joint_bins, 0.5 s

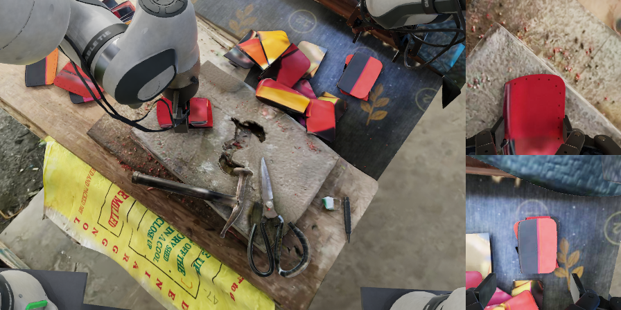R joints -2 17 10 -124 -5 140 40, 554 -302 124, -1 -1 -100, -48 -88 1, 88. L joints -22 19 -12 -136 8 156 -134, 416 97 50, 1 -1 -100, 100 6 1, 69. Camera -1 1 876, 37 -2 -93, 5 -100 4

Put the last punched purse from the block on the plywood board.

128 128 128 128 128 128 128 253 148 95 127 119 110 105 163 131
